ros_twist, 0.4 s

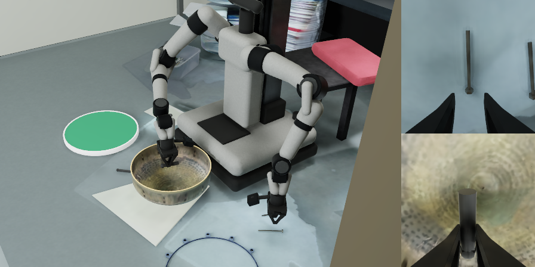R 378 16 135, 0 0 -100, 27 96 0, 15. L 179 460 70, 0 0 -100, -64 -77 0, 30. Camera 1105 1315 1300, -47 -68 -56, -82 57 0

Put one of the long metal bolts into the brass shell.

right_twist: {linear: {x: 0.002, y: -0.001, z: -0.143}, angular: {x: 0.00, y: 0.00, z: 0.00}}
right_gripper: {position: 0.000}
left_twist: {linear: {x: 0.003, y: 0.005, z: -0.101}, angular: {x: 0.01, y: 0.00, z: 0.03}}
left_gripper: {position: 0.030}
